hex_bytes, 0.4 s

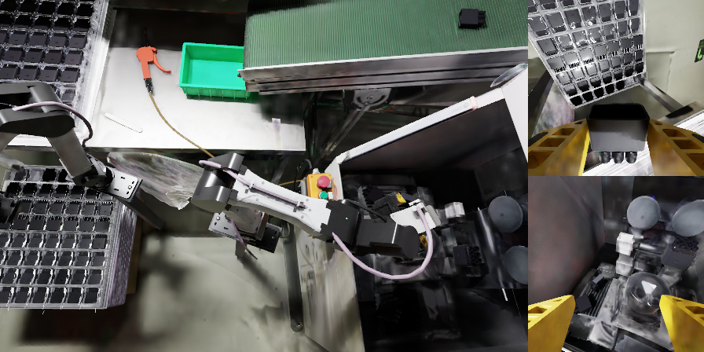R 401 675 138, 85 41 32, 37 -3 -93, 80. L -626 880 194, -32 93 16, -92 -34 18, 50. Camera 956, 9 94 33, 100 -10 0

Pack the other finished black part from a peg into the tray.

8429D48426867A78F62729F272B9218BB860763E90
